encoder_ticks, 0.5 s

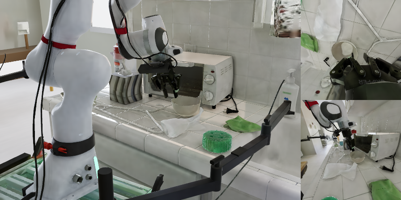R joints 5 14 -4 -132 -20 157 16, 579 -10 81, 20 -16 -97, -1 99 -17, 45. Camera -646 -658 529, 81 50 -32, 52 -85 -1
2101,2208,1999,550,1818,3831,2233,45

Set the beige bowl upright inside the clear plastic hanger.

2103,2279,1988,586,1805,3868,2249,45
